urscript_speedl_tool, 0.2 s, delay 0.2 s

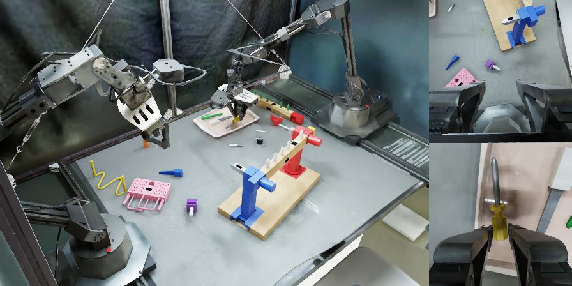R 88 723 1118, 4 100 0, -72 2 70, 15. L -114 452 616, 39 89 24, 51 1 -86, 40. Camera 755, 0 60 80, 100 0 0

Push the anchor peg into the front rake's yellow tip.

speedl(in_tool([-0.018, -0.120, -0.061, 0.26, -0.01, 0.02]), a=5) # right
rq_move(255) # right
speedl(in_tool([0.000, 0.000, 0.000, 0.00, 0.00, 0.00]), a=5) # left
rq_move(91) # left
